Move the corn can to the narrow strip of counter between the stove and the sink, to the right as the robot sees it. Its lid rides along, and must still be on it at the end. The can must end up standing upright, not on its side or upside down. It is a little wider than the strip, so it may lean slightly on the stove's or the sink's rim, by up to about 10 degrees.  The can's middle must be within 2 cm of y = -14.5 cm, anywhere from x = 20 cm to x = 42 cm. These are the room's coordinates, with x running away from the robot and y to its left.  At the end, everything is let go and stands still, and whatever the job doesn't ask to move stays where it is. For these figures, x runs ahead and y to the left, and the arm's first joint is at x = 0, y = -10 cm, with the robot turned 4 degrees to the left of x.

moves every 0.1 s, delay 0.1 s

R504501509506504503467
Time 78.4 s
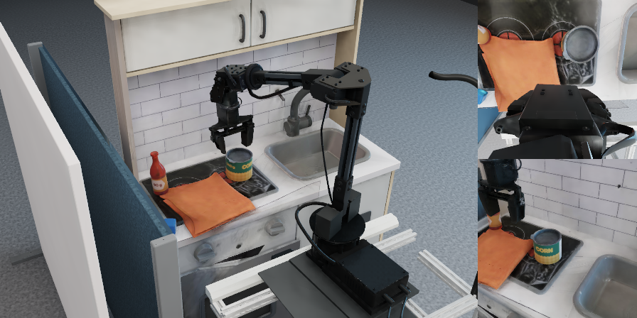C534 R501659497506600501411506454048

R507501516511507507467
R513504524513509508479
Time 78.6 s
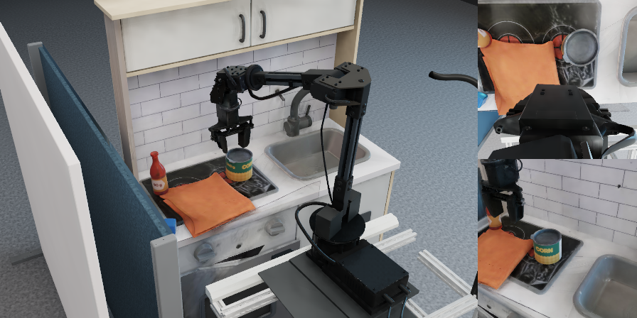C534 R501661499504600505410505456027

R517505530514510508500
R512504520509507505500
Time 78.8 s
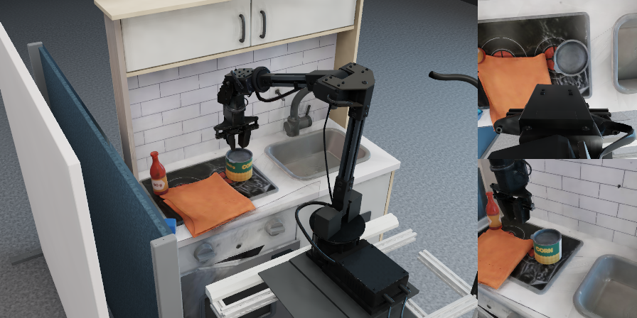C534 R503662504498599514408504462016

R512507518508507504500
R511510521509507505500
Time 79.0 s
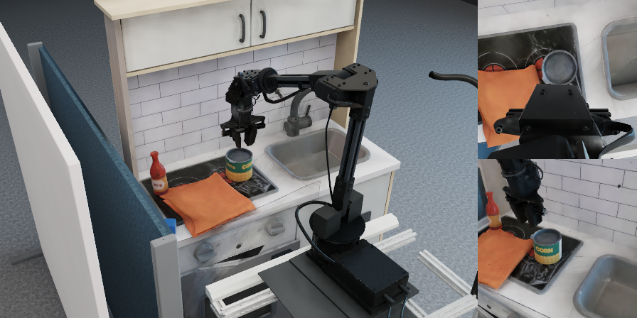C534 R505664509496598520406503467016

R512511520508507505500
R510511516508506505500
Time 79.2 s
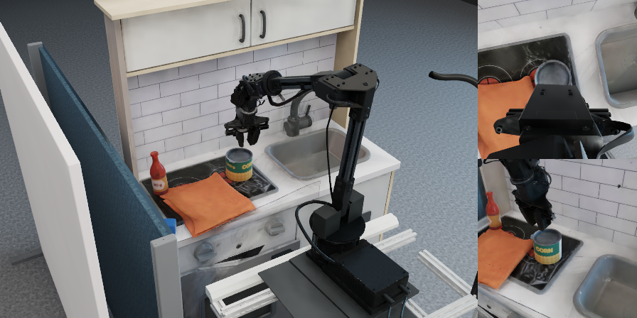C534 R507665513493596527404501472016

R507512511507506504500
R505511507506505503500
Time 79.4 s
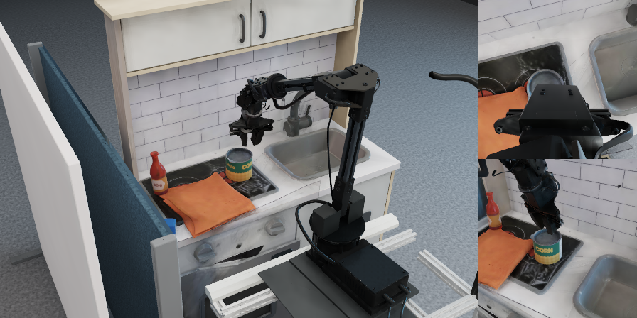C534 R509667516491594533403499476016

R503509505505503502500
R502506504504502501500
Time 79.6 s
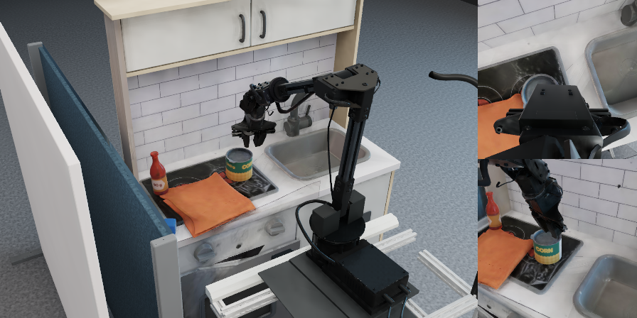C534 R510669518490592538402497480016

R501506502
R499507501
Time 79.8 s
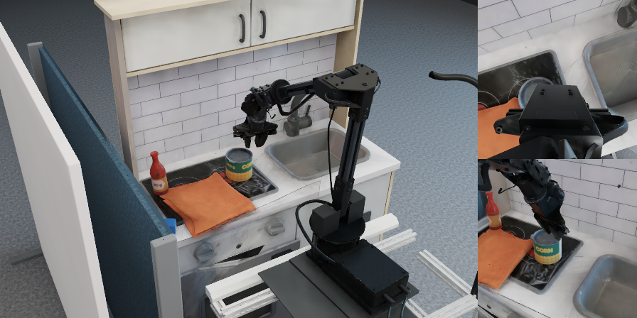C534 R511670519490591540402497482016

R499508500
R499509500
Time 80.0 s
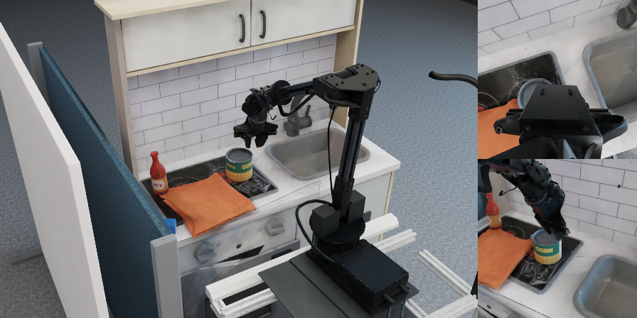C534 R511670519489590541402496482016

R499508500
R499505500
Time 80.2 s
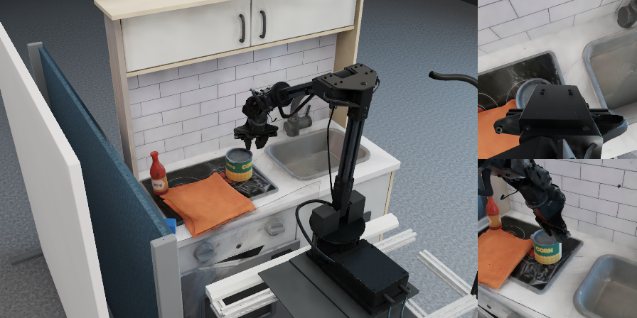C534 R511671519489590541402496482016

R499502499
R498502499
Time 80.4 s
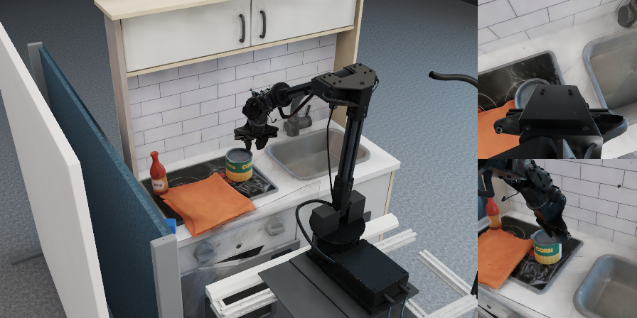C534 R512672519489590541402496482016

R498502499
R498502499
R498502499
R498501499
hold
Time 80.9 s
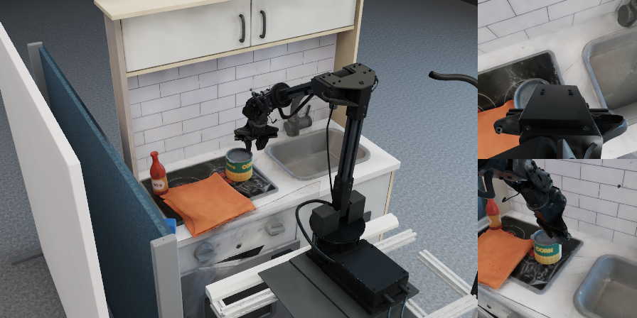C534 R512672519489591541402497482016

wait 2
R499501500
R499502499
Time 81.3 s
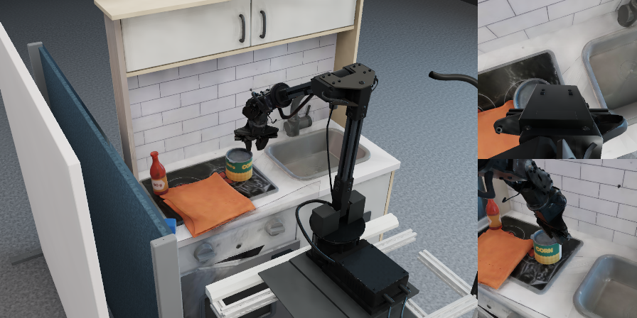C534 R512672519490591541402497482016

R499505499
R499507500
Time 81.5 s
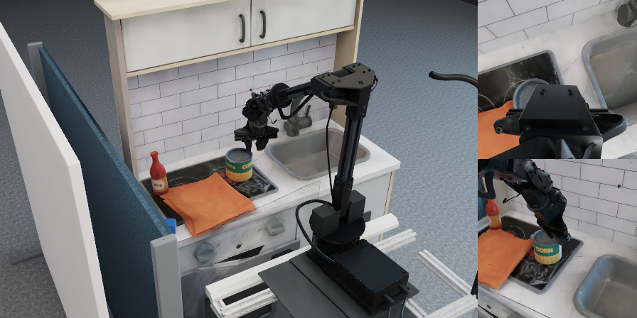C534 R512673519490590541402497483016

R500508500
R500508500
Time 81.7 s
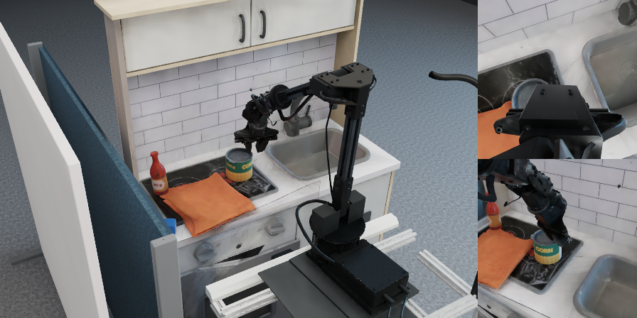C534 R512674520490590541402497483016

R501509499
R500508499
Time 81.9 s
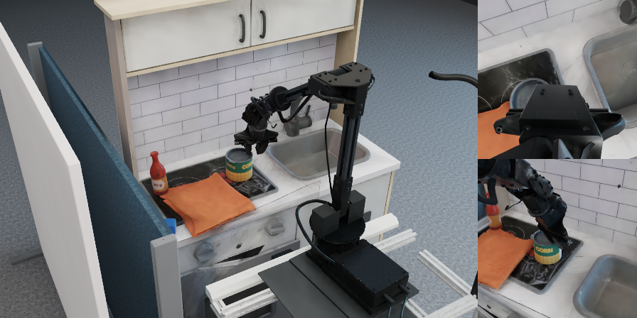C534 R512675520490590542402497483016

R501509499
R501511498
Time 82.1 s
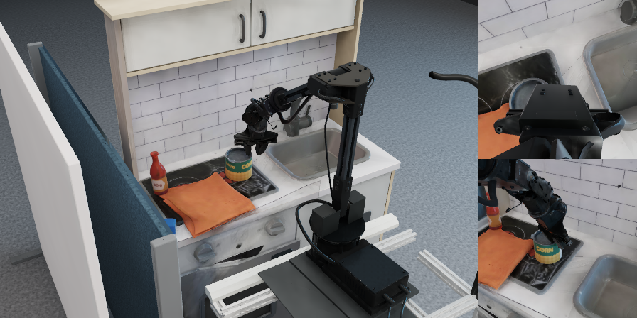C534 R511676520489590543402496483015

R502512497
R500500500500500500500
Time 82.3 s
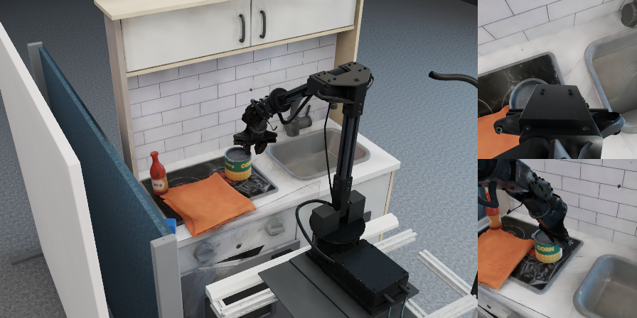C534 R511676521488589544402495483015

R500500500
R501503499
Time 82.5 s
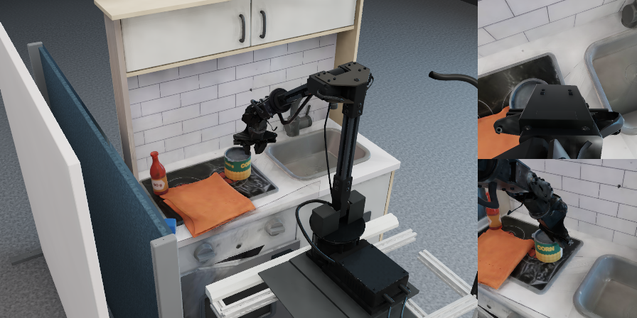C534 R511676521487588545402495483015

R501503499
R501504498499500499493
R501505497499500499493
R502505497499500499489
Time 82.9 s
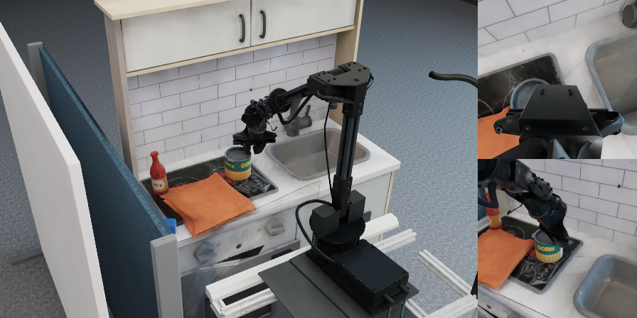C534 R510676521487588545402495482010

R502503498499500499493
R502504497
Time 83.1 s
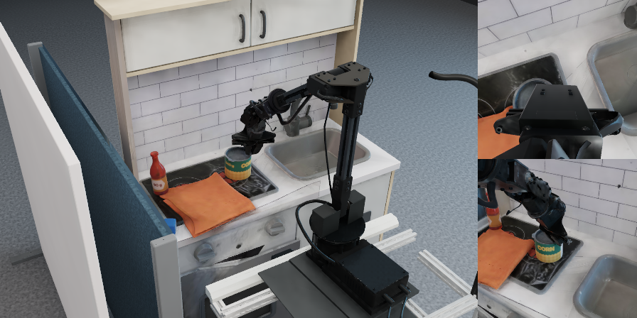C534 R510676521487588545402494482005

R502504498
R501504498
R501503498
R501503498
R501502499
R501502499
R501502499
R501502499
R501502499
hold
R501491499
R500479499
R504473500500501499497
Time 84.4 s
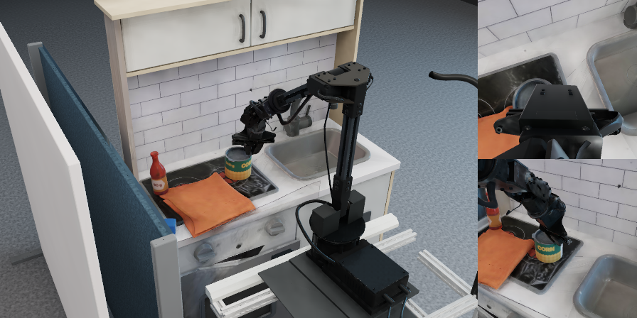C534 R511676520488589544402496482004

R504467505503500499497
R517475510504500499497
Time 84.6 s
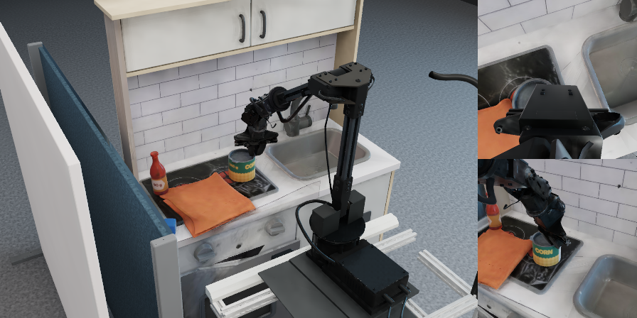C534 R512675518493592539402500482004

R527480516506500501497
R529486516505503501497
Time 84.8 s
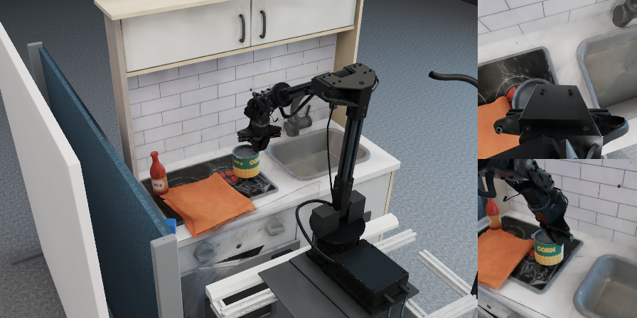C534 R515672520494591540402503480004

R529490515505503501497
R526493514505502500497
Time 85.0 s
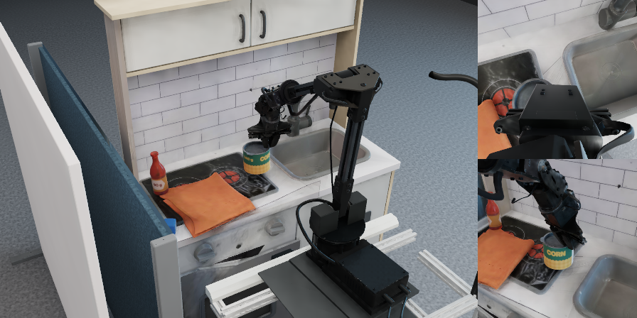C534 R521672522495591540402504480004

R525494513504503500497
R517492511504502501497
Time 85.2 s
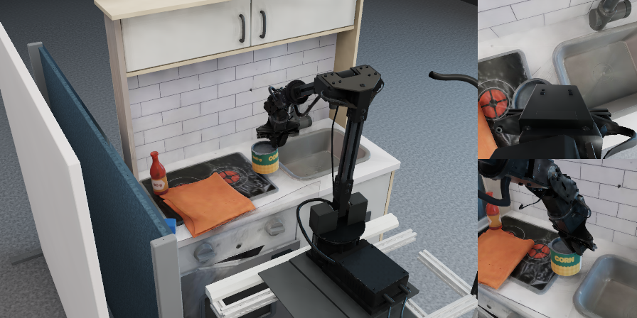C534 R526672523497591541402505480004

R511497508504502502497
R506501507504501502497
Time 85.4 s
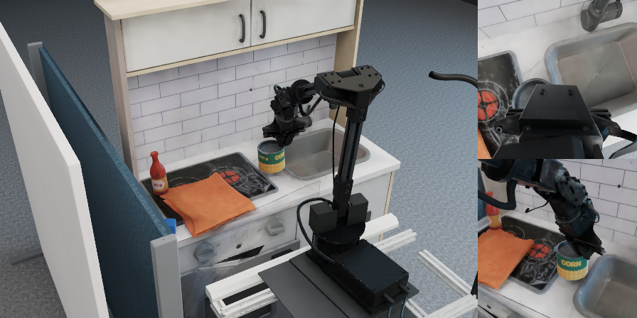C534 R529673524497591542402506481004

R505502506503501502497
R504500506503501502497
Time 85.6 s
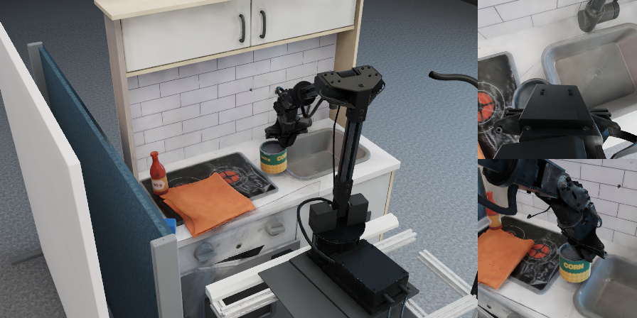C534 R530673525497590543402505481004

R502497506503501501497
R500497505503501501497
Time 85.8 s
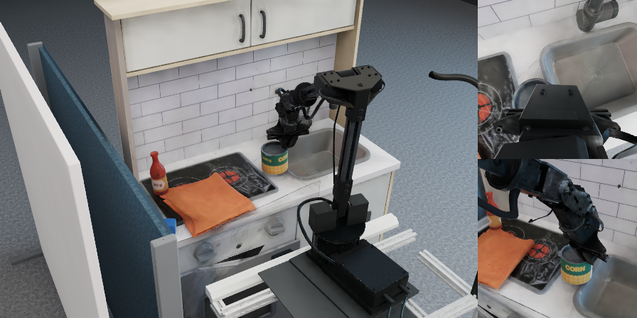C534 R531674525496590543402505482004

R499499505503500501497
R499500505503500502497
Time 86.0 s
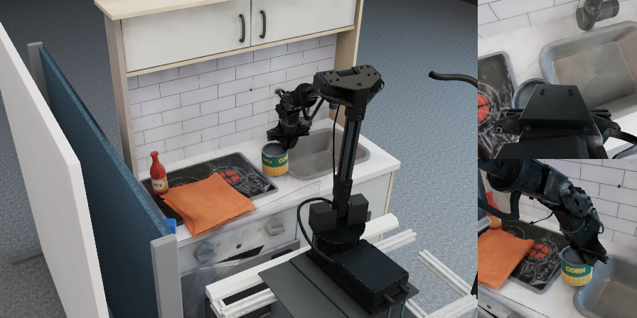C534 R531675525496590544402505482004

R499501504503500501497
R500500503
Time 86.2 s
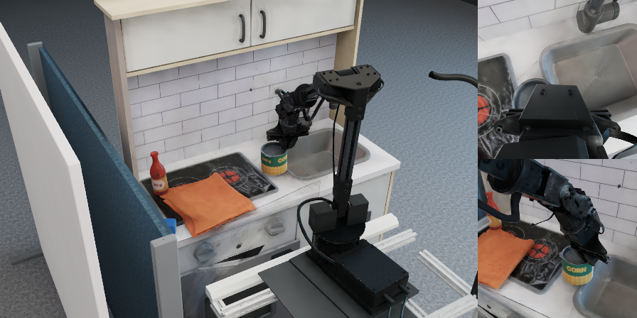C534 R531675526495589546402504481004

hold
R500499502
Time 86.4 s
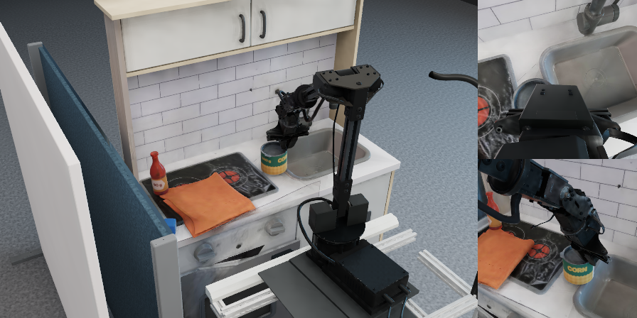C534 R531675526495588546402505481004

hold
R500498502
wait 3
R499500500500500501514
R500499501500500501507
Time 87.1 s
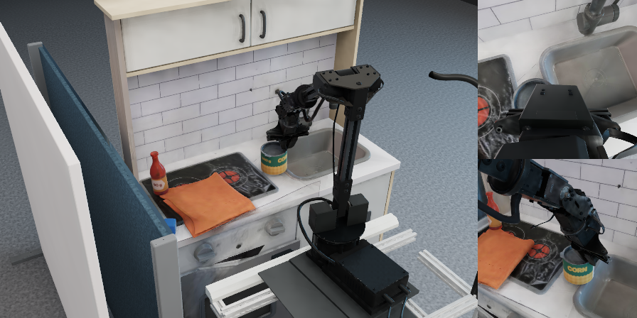C534 R531675526495588547402505481005

hold
hold
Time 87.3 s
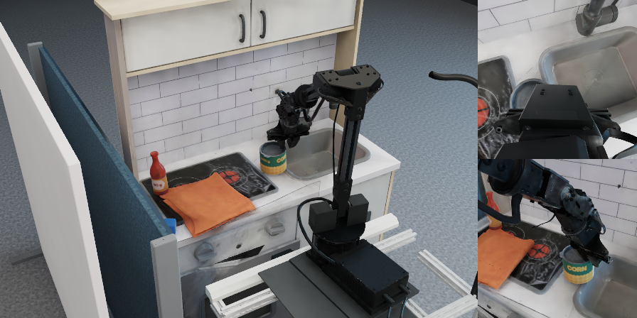C534 R531675527495588547402504482012

hold
hold
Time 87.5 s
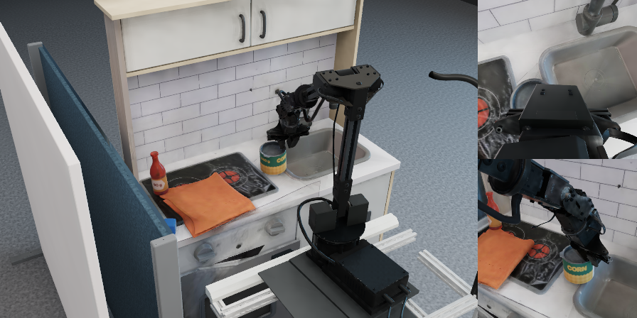C534 R531675527495588547402504482011

hold
R499493501
R498485502
R500474499500500499513
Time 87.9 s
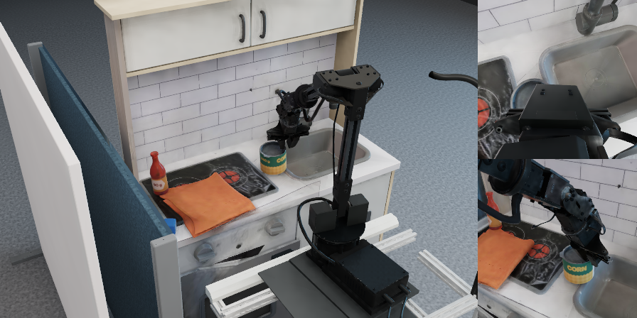C534 R531675526495589545402504482011

R501463498502500500513
R504457493504499501532
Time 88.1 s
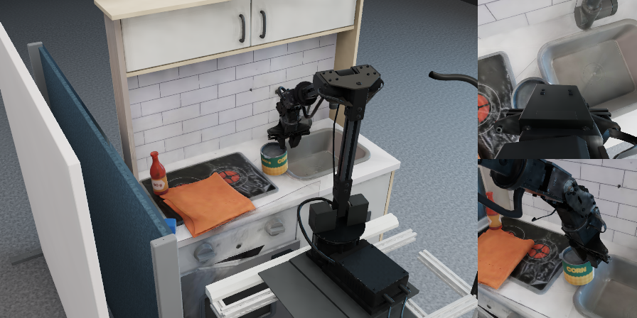C534 R532673525497591541402505483019

R506453489505499501525
R505467493504500501514
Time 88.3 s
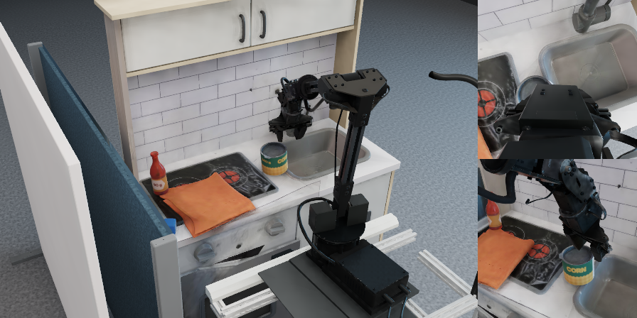C534 R532667523497591541402505482040

R501482499505500501500
R500492500503500501500
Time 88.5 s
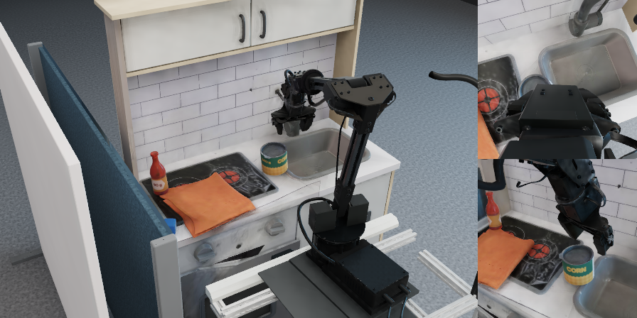C534 R533662522497591542402505482047

R500493500
R499492501
R499492501
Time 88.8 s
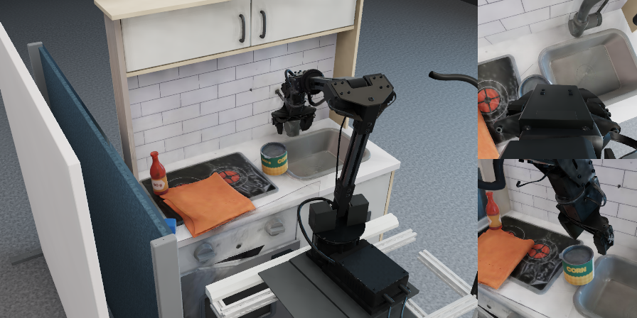C534 R533662522497590543402505482047

R500494500
R500496500
